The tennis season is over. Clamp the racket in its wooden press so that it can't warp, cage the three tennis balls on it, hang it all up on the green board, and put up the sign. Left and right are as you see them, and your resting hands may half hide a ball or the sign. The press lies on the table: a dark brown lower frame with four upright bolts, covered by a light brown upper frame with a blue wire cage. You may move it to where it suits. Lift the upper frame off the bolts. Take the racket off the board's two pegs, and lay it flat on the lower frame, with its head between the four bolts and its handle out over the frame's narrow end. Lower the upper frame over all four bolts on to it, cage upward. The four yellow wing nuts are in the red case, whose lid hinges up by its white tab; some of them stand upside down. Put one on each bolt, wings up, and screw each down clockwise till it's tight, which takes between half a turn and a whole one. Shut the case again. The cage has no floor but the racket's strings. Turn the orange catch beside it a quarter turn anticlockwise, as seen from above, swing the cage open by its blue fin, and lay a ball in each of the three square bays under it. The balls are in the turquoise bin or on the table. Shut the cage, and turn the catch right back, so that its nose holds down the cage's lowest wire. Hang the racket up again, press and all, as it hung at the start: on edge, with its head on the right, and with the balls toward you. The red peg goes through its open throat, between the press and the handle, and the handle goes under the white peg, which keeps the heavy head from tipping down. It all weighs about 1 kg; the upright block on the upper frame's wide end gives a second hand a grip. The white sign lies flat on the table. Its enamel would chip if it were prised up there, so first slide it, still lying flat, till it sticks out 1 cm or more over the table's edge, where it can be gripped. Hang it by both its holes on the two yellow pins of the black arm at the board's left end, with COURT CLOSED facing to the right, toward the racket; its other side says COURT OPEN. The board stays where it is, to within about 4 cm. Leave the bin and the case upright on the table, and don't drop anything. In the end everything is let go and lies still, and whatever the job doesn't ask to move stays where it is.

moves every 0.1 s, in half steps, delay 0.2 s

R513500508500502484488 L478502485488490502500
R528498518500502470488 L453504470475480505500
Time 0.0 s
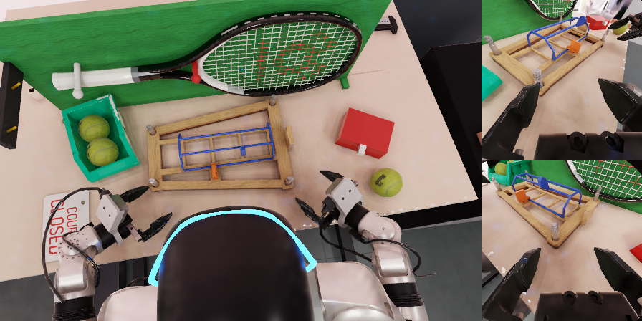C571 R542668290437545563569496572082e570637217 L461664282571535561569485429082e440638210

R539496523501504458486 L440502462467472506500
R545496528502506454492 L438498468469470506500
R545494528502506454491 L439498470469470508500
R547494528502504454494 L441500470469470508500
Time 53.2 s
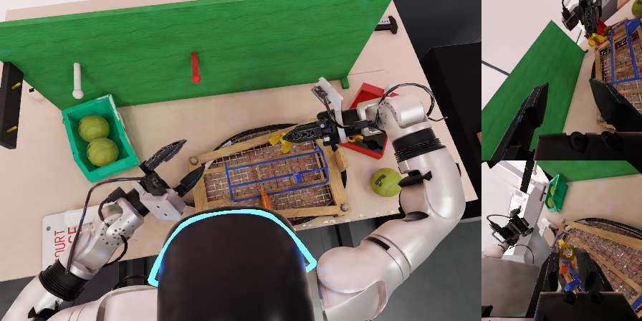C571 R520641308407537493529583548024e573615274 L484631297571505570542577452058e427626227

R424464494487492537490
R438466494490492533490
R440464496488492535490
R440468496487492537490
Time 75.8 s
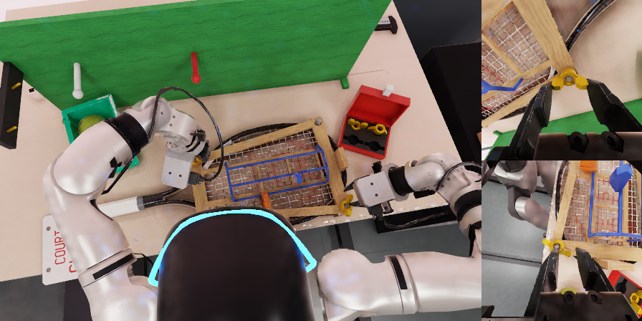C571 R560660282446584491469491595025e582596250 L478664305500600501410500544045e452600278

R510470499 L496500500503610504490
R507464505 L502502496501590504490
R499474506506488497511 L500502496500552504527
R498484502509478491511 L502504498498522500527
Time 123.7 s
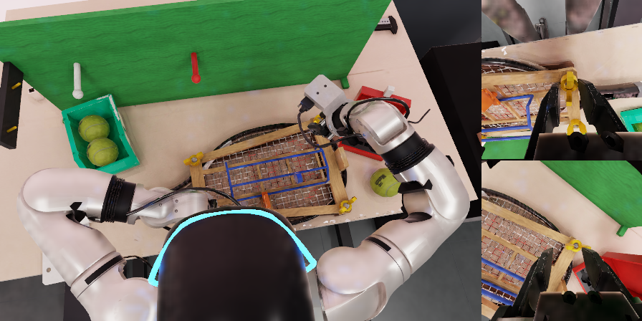C571 R546656324477590538568487572046e575611272 L484665272501600500400501496024e441604272

R510506501494458483505 L498502500500544500490
R512506501494460483500 L498502500500590500490
R514504504496460481505 L498502500500622500490
R512502503496460481500 L498502500500630500490
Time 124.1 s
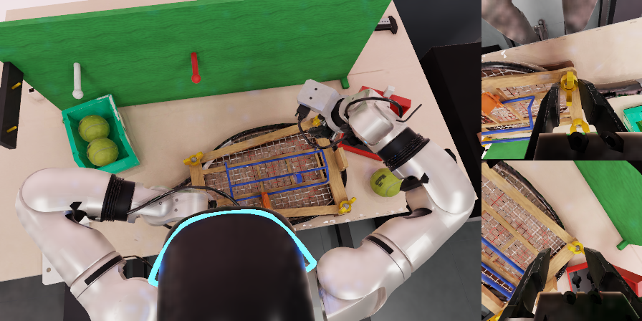C571 R546657324476593528545486588052e574608273 L484665272500600500402500517024e442603272

R511500505496458483505 L498502500498630500490
R509502505496458483500 L498502500498630500490e524516519
R509500505496458483505 L498502500498630502490e522532519
R509500505496458483500 L500502500500630500490
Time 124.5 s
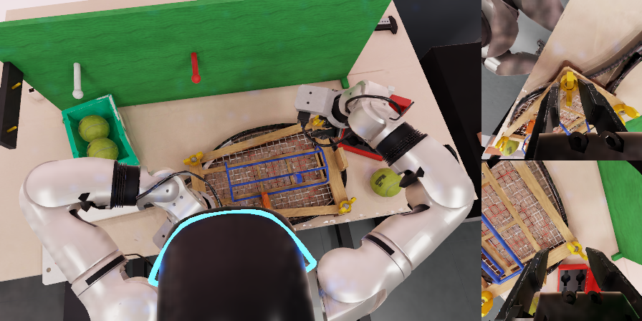C571 R547657324478596519520485597058e573606275 L483665272500600500442499581024e445602274

R509500507496458483500 L500500502500586502540
R511500507496460483500 L500500504500540500540
R513500510496460483500 L502496498498510500540
R513500508496458483500 L505498495498504498521e504478500
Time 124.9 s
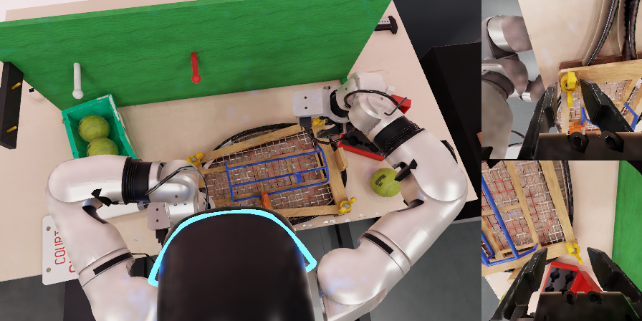C571 R547658325483598510490488599061e570607277 L483666273499600502494498600058e447606276

R513500510496458481500 L505496495496502498507e506472501
R515498510496458481500 L505500493
R515498510494458483500 L503502492
R517498510494460483500 L502500496
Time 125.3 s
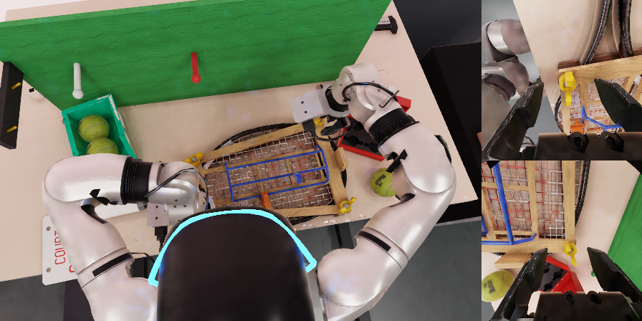C571 R548658326489599505466492594061e567607280 L484666273500600501495499600072e447605276

R519498512496460481500
R519498512496460481500 Le506476501
R517496508498476488500 L500492500e506468499
R516496504499490492500 L500488500
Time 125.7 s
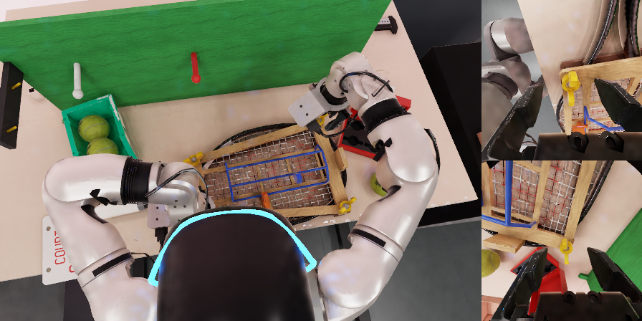C571 R548658328497600500442498582061e563608283 L484665272500600500495500600072e448604276

R514496502 L499490496
R510496501 L500494498500454500500
R508494503 L500498496498410500500
R508494503e496484501 L499500492494376499500
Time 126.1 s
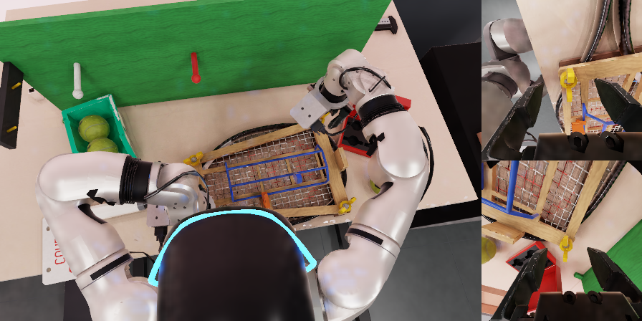C571 R549658328499600499438501579061e560608285 L484664273500600502491498600072e448600276

R506496503e496482501 L499502492494368499500
L501500494496366500500
R502504496 L501500494496368500500
L499500496496368501500e473532487
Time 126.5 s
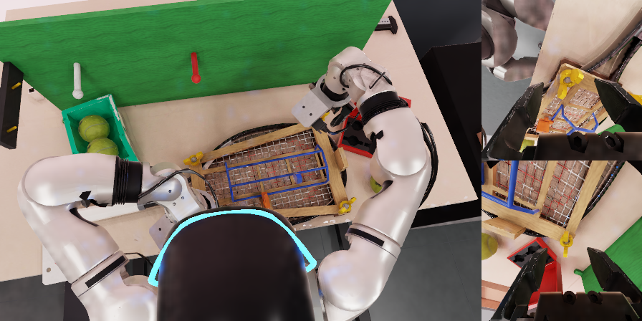C571 R551658328502600499438502579061e560606285 L484664273501600502419499559072e444599273

L499502496496368501500e481540494
L502498500500414500500
L501494504502460500500
L502496502502490500500
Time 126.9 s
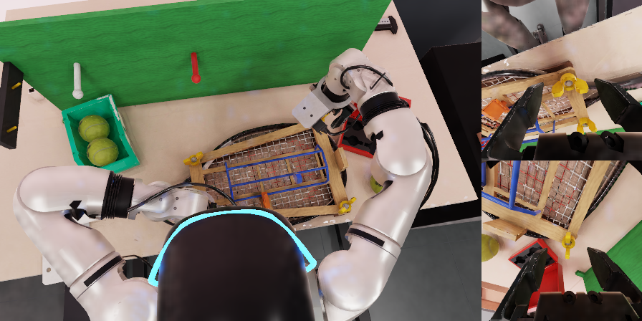C571 R551658328501600499439502579061e560606285 L484664272499600500400499498072e441602272

hold
hold
hold
hold
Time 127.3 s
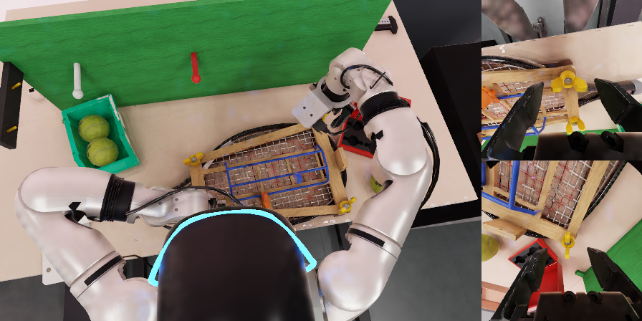C571 R551658328501600499439502579061e560606285 L484664272499600500400499495072e441602272

R498512502 L500500500500500498465
R498522504 L500500500500500498465
R500532504 L500500500500500500479
R502536502 L500500500500500500492
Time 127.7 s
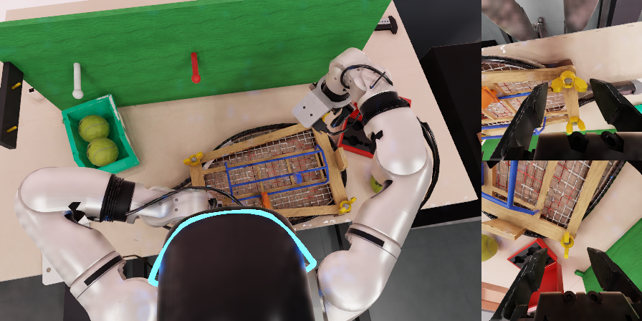C571 R550659329500600500439501579061e560606285 L484664272500600501400500494046e441602272

R504528500 L500500500500500500492
R504520500 L500500500500500500492
R504512500 L498500500500546500490
R504508499 L500500502500594502490
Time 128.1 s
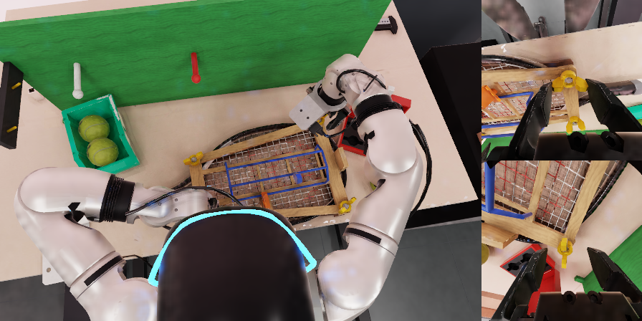C571 R550663329499600500439500579061e558609286 L484664272500600501400500495046e442602272

R504506497498500498460 L498502502500626502490
R504506497498500498460 L496502501500632502490
R504506497498500498460 L496502501498630500490
R502504500500500498471 L496500501500630502490e522520519
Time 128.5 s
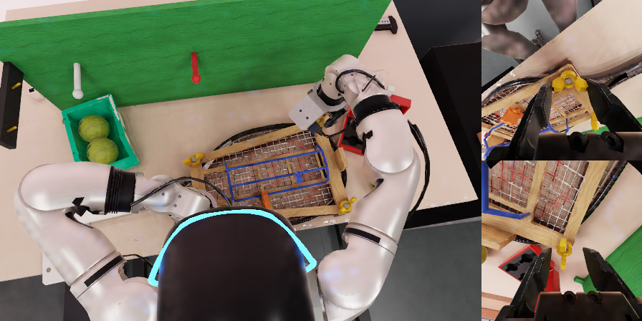C571 R550664329500600499439501579029e558609286 L484664272499600501416499554045e443601273

R500502500500500500476 L496500501500628502490e520536519
R500502500500500500476 L498500504500628502490
R500502500500500500477 L495500505500584502527
L496498503500536502527
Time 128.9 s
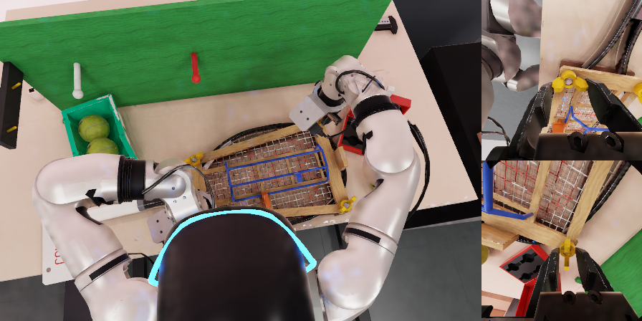C571 R550664329500600499439501579024e558609286 L484664272500600500486500599050e447605276

L497496508502506500518
L501498504
L501498504
hold
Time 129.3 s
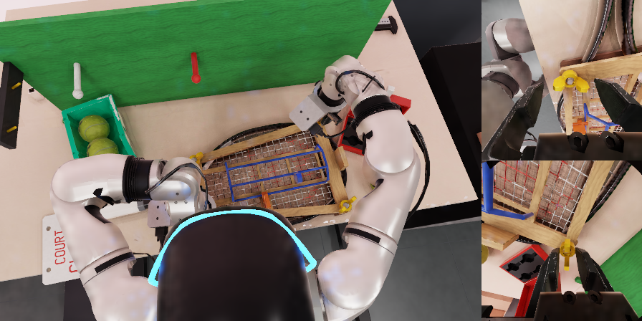C571 R550664329500600499439501579024e558609286 L484664272500600500496500600071e448608277

hold
L500500500500456500500
L500500500500410500500
R500502500500546500490 L501502492496376500500
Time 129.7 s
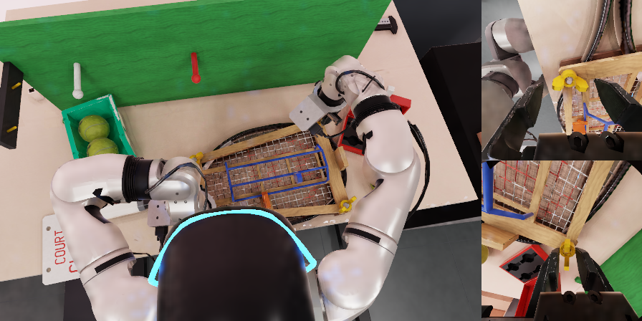C571 R550664329500600499439501579024e558609286 L484664274500600502484498599071e447606276

R500502502500590500490 L500508486492368499500
R500504502500624502490 L500504488494368499500
R502504500500632504490 L499502492496368501500
R502504500500634504490e474496513 L499502492496368501500
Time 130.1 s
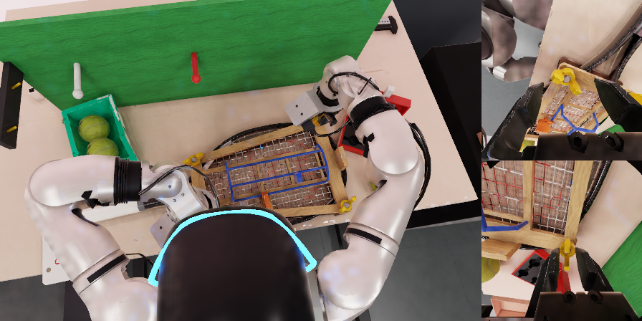C571 R550664329501600499483501599024e558608286 L484664273500600502420499559071e443603273

R504504499500634502490e462500517 L499502494498368502500e485532492
R506504499500634502490 L497508496498414502500e492528497
R506504497500630502490 L498512500500460500500
R506502497500590502490 L500510502502492500500
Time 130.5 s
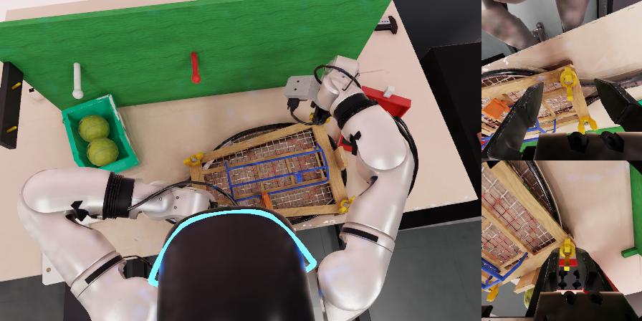C571 R549664329500600499550500587024e553609288 L484665272500600500400500500071e441605272

R502502496498544504540 L500508498500498500460
R504500497498512502540 L500502498500500500460
R502500496498504502540 L498502498498500500460
R500498498500500502521 L499502496498500500462
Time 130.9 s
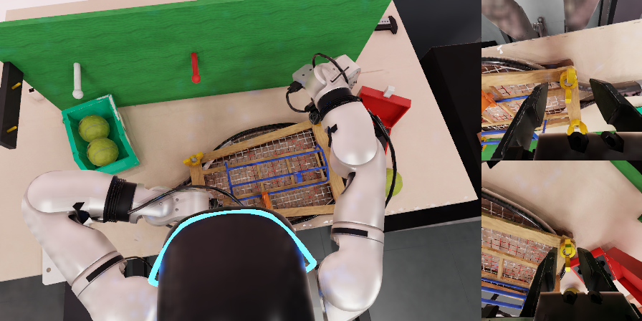C571 R550665329500600500579500561057e546610290 L484666273499600501400499496032e441607272

R500498498500500502507 L498502498500500500474
L498502498500500502477
L499502496500500502477
L499502496498500502477
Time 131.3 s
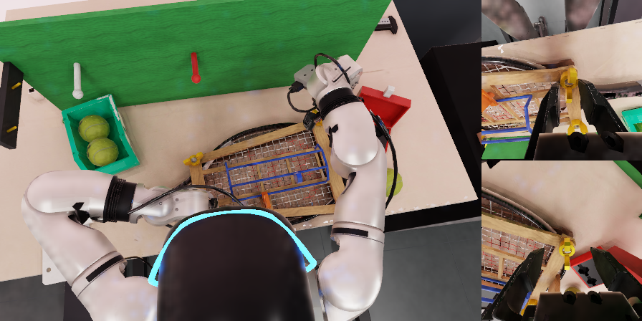C571 R550665329499600500579501562071e546610290 L484666273500600501400500496024e441607272

hold
R500492500 L498502498498542502490
R500488500 L498502498498584502490
R502486500 L496502498498582502490
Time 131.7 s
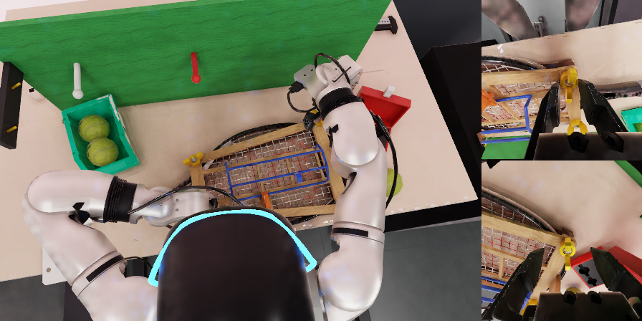C571 R550664329499600500579501562071e547610289 L484666273500600501400500501024e441606272

R498492502500454498500 L496502498498592500490
R498496502500410498500 L496502498498608500490
R492498501500376498500 L496502500500582502490
R492502499500368496500 L496502500500540502490
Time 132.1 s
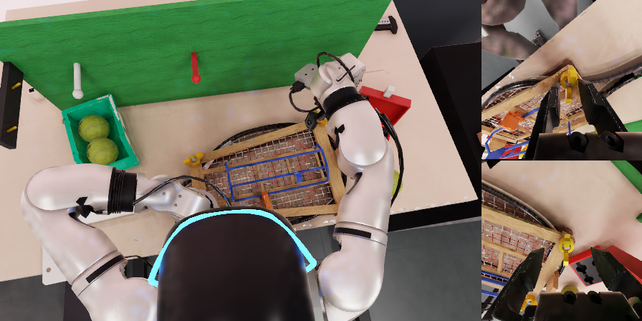C571 R551662329499600500565501576071e551608288 L485666273500600501417500556024e442604273

R488504499500366498500 L496502498500510502490
R490504497500366498500
R492502497500366498500
R496500498500366498500
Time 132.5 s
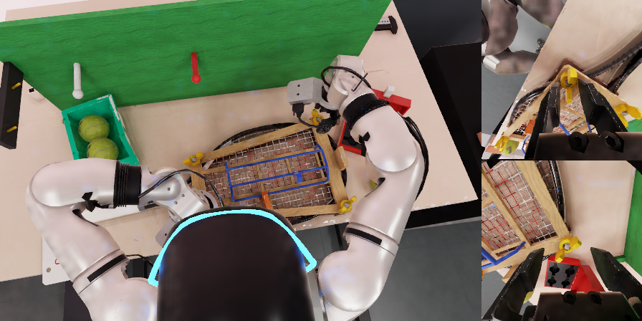C571 R550663329500600499483501599071e558607286 L485666273501600501427500569024e444603274

R498500498500412498466
R499500496500456500466
R502500498500490500479
R502502500500498500492
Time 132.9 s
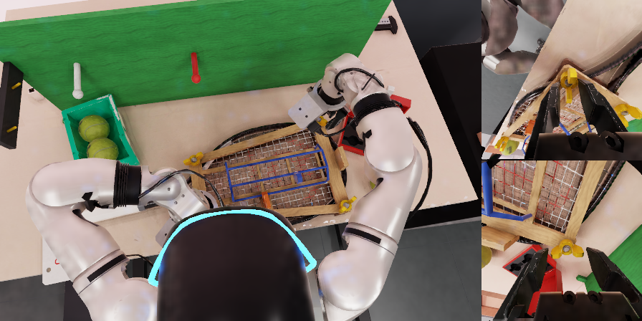C571 R550663329501600499440501580046e558608286 L485666273501600501427500569024e444603274

R500502500500500500492
R500502500500500500492
R500502500500540500490
R500502502500578502490
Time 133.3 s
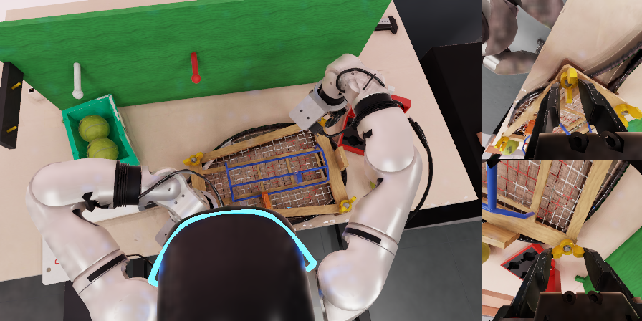C571 R550663329501600499439501579046e558608286 L485666273501600501427500569024e444603274

R500502500500606502490
R502502500500614502490
R502502500500616502490
R502502500500618504490
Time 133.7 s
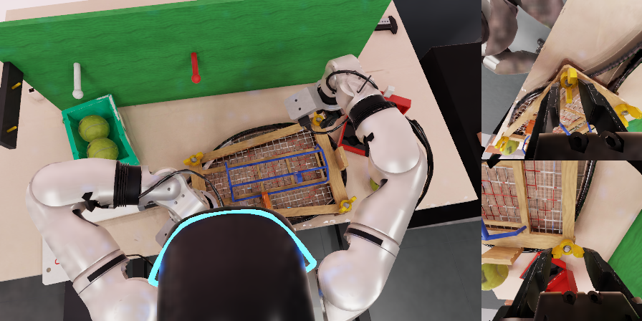C571 R550663329501600499485501599046e558607286 L485666273501600501427500569024e444603274

R504502499500616504490
R504502499500616504490
R504502499498616502490 L496502500498548502490
R504502499498616502490 L496502500498594502490
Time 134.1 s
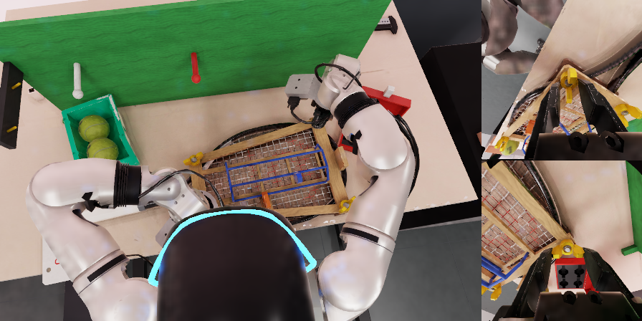C571 R550663329500600499558501582046e550609288 L485666273501600501429500571024e445604274

R506502497500578502490 L494502501500580504490e515520512
R514498498502540500490 L494500503502540502490e505518505
R504500497500510500490 L496500500500512502490
R502500498500506500490
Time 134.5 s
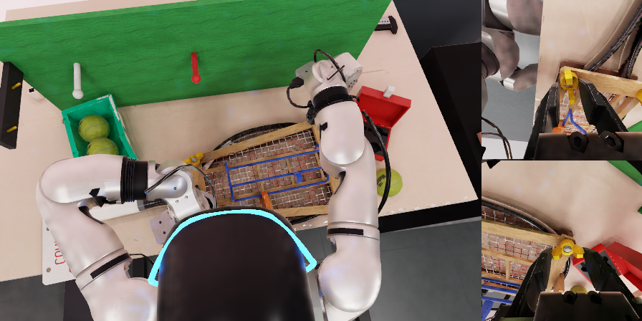C571 R549663330499600500584501554046e542611290 L485666273501600500459500591025e446605275

hold
hold
hold
hold
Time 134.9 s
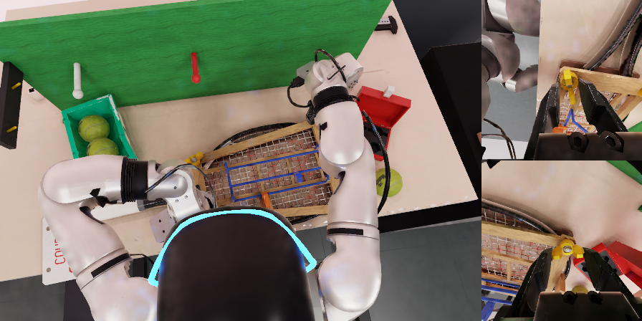C571 R549663330499600500585501552046e542611290 L485666273501600500460500592024e446606275

hold
hold
L498500500500502502540
L498500500500502500540
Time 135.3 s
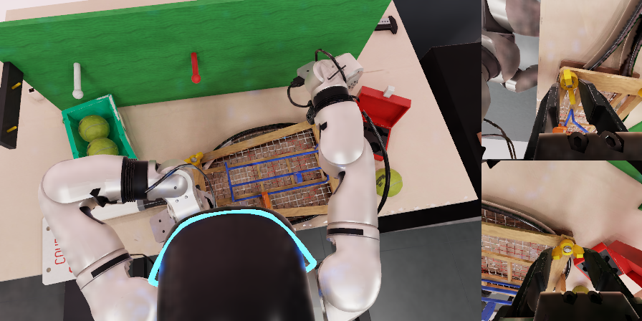C571 R550663330499600500586501551046e542611290 L484667273500600500461500592028e446606275

L502500500500500498533
L504498502500500498513
L504496502
L504496502
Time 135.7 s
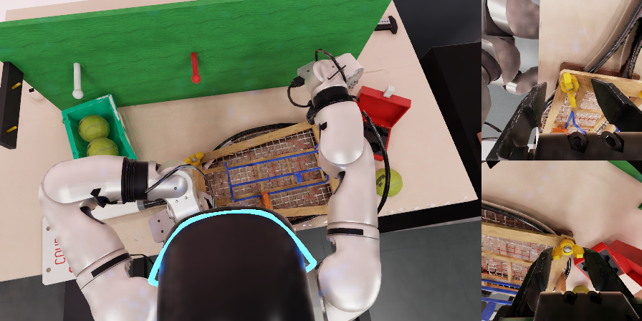C571 R550663329499600500586501551046e542611290 L484667272499600500462500592064e446606276

L504498502
hold
R500500500500500500519 L502480500
R500500500500500500519 L500462500
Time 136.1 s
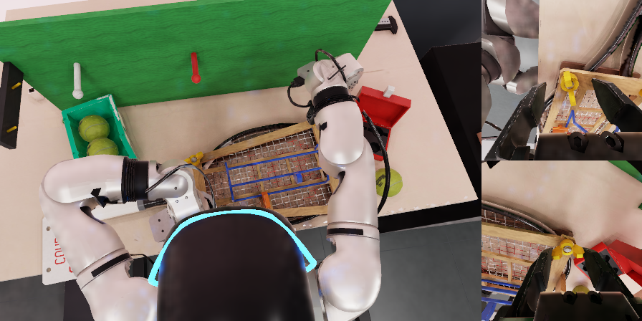C571 R550663329499600500586501551048e542611290 L484666273500600500462500592064e446604275

R500500502500498500513 L500452498500498500500
L501452494
L501470494498456500500
L500486496498416498500
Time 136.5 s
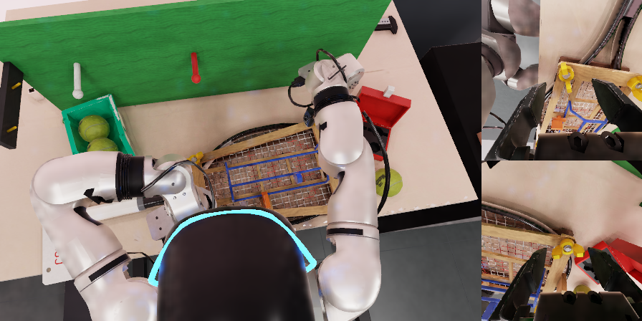C571 R550663329498600500587502550063e542611290 L485658273500600502459498591064e445599274

R500472500 L499500494496386498500
R500442500 L499504494496382500500
R500434486502484500496 L499504496498380502500e479516487
R498446471500470500500 L498502500498380502500e485520494
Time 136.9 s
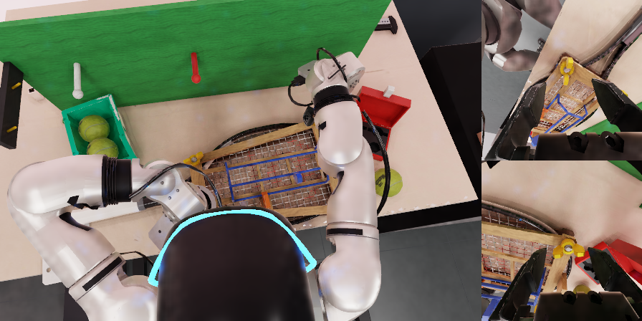C571 R550658329498600500586502551063e546607289 L485657273501600501414500550064e443597271

R475460455497454506493 L500500500498378500500
R460466453499448508495 L500498504500378502500
R466466447501450508495 L498502502500378502500
R462466447501450510500 L496502501500378502500
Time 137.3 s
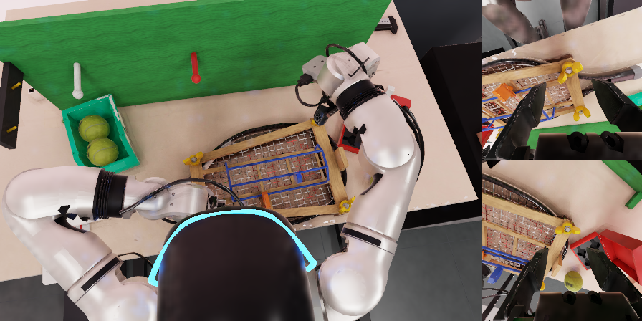C571 R552651323499600499575501566056e556600285 L485657273500600501401500489064e442599271

R459468444501450510495e537464464 L494502503500378502500
R457470442500450512500e533466464 L491500505500378500500
R459482442499454510495 L467498522501416504500
R464492447497462508500 L442494541503456508500
